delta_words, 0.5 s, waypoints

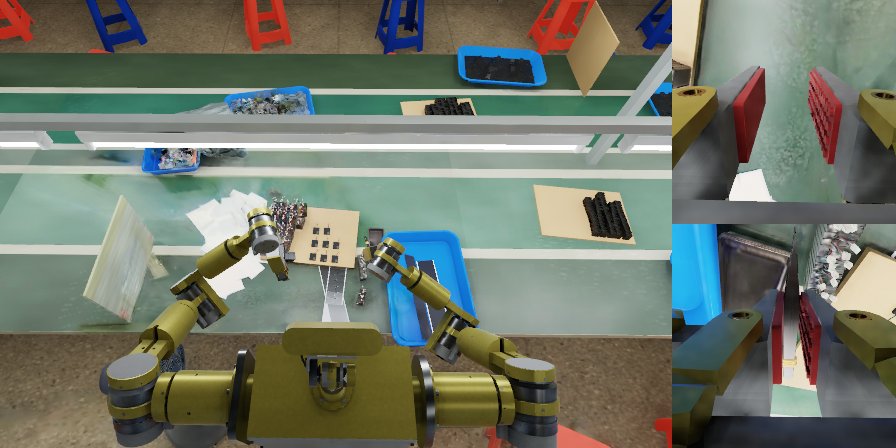R 123 1279 696, -10 90 42, -97 1 -24, 8. L -172 1216 592, 8 100 2, 16 1 -99, 25. Camera 1369, 0 84 54, 100 0 0

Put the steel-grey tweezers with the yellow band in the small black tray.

R right 21 down 4 away 14 cw 16 close 5 L tipaway 0 open 1
